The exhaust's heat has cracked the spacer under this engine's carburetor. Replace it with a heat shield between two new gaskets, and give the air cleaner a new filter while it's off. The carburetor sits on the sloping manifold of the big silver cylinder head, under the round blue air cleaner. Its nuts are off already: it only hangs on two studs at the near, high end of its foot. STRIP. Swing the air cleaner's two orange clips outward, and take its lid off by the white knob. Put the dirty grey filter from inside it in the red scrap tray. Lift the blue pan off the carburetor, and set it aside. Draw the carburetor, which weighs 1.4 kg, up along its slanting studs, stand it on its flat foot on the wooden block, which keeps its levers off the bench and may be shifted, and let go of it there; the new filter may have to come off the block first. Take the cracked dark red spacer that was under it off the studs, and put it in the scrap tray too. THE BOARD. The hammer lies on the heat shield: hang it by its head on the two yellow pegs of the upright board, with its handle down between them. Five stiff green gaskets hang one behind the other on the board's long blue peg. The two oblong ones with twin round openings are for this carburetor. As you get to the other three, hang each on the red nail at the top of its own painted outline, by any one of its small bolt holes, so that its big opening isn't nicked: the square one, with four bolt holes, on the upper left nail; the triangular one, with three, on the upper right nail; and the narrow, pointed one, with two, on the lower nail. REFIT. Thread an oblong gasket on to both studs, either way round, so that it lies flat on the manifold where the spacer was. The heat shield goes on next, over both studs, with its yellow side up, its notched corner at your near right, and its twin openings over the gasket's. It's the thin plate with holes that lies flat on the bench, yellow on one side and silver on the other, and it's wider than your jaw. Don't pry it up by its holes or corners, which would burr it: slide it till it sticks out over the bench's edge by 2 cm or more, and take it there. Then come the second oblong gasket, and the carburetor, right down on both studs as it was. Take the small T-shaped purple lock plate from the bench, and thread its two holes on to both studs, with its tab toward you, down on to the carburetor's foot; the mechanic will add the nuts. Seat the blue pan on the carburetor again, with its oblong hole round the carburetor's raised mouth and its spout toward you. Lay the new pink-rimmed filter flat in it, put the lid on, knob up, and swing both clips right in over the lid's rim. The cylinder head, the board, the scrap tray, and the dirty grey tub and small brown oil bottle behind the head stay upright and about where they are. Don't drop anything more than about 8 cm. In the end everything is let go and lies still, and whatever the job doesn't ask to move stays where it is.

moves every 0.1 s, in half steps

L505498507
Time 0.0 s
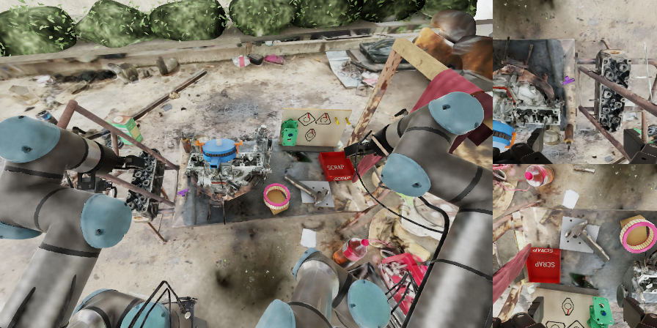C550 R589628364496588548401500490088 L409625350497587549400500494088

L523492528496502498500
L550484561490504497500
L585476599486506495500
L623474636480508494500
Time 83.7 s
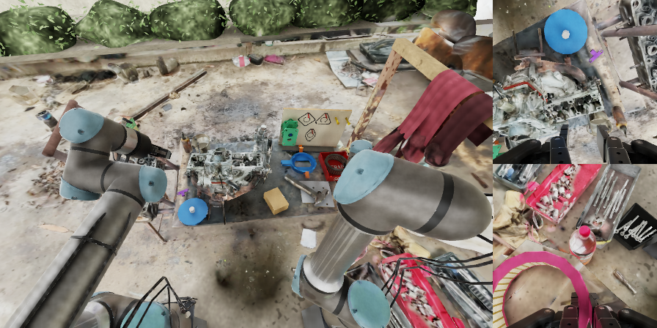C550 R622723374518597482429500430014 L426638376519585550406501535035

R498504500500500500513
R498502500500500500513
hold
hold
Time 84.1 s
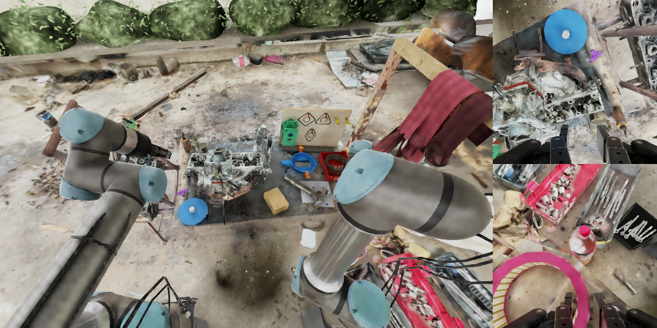C550 R622723374518597481429500430027 L426638376519585550406501535035

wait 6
R500488502
R498478504
R495466508
R495458510
R495460510
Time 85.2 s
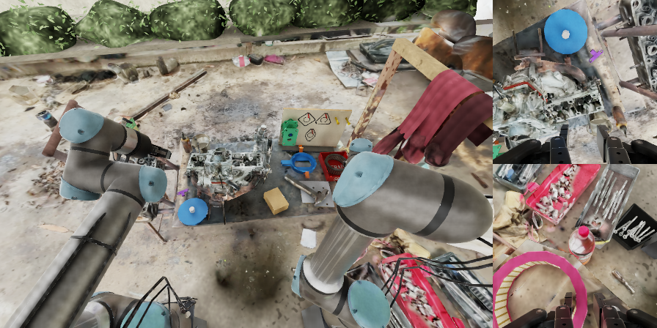C550 R621720374518597481429499430027 L426638376519585550406501535035

R493460509
R493460509
R495468508
R497478506
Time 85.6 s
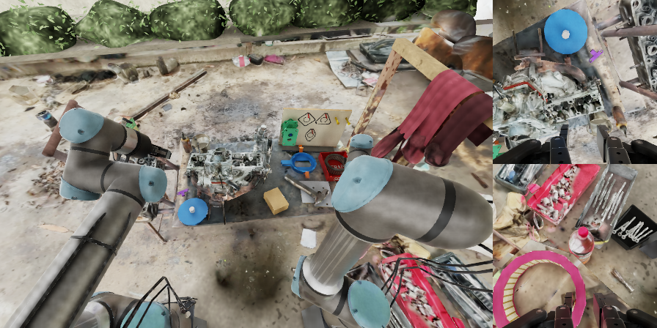C550 R620716375518597481429499430027 L426638376519585550406501535035

R500486504
R500492504
R502496504
R502496502
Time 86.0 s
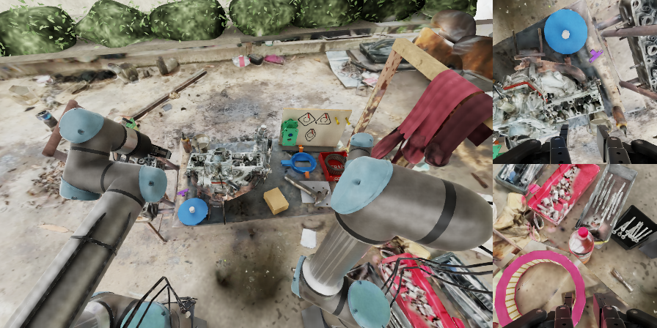C550 R620715375518597481429500430027 L426638376519585550406501535035

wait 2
L504500504498500500500
L511500513492498499500
L526502527484498498500
L542504542472496499500
L559508556460494498500
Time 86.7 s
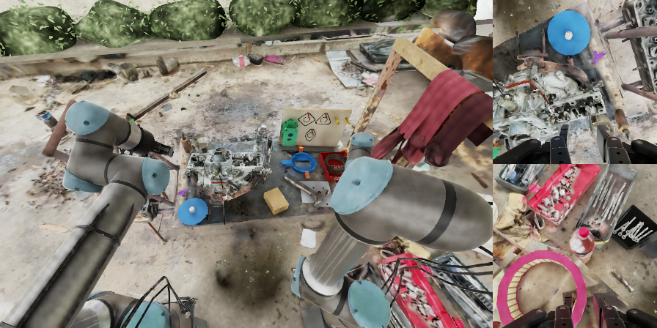C550 R620714375518597482429500430027 L429638379519587545406503534035

L576512566450492499500
L591518573442490500500
L603526576434488502500
L613532575429486505500
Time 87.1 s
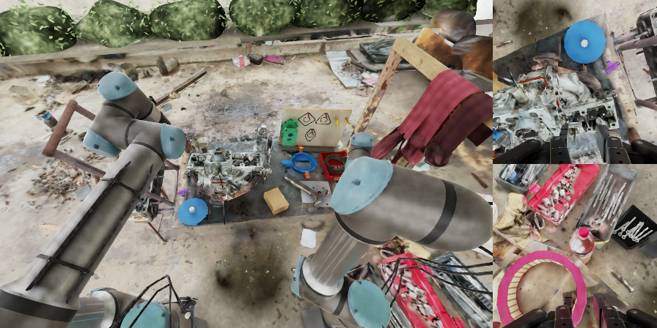C550 R620714375518597482429500430027 L439640387518595524405510529035

L618540572427484509500
L620546564426482513500
L621550554426482517500
L617554541430482519500
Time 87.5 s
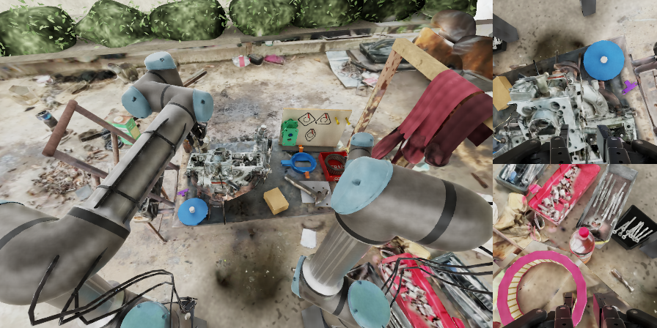C550 R620714375518597482429500430027 L453645395513599495403513518035

L610554531434482522500
L600552522440484522500
L587546514448486521500
L570538507458490518500
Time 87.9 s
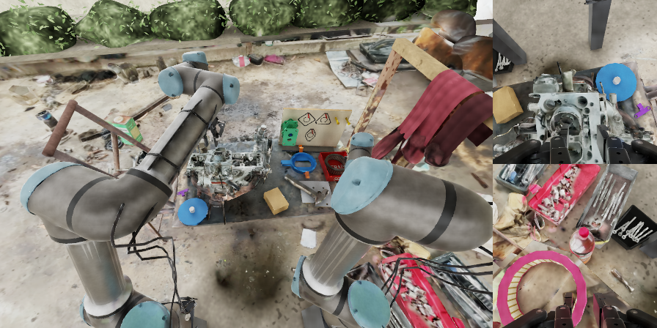C550 R620714375518597482429500430027 L464651398506596473401509509035

L552530503471492513500
L534520501481496510500
L520512500489498505500
L510506501494498503500
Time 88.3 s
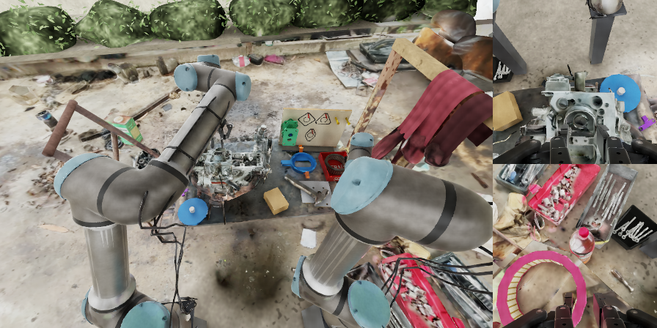C550 R620714375518597482429500430027 L470654399502592462400504506035

L506504501
hold
hold
hold
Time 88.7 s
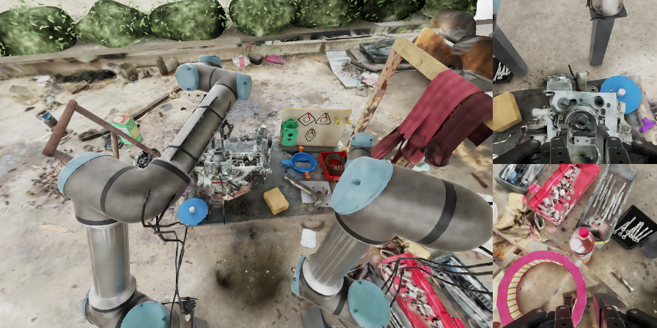C550 R620714375518597482429500430027 L470654399501592461400504505035

hold
hold
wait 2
L498504498500502500518
L496510496500502500518
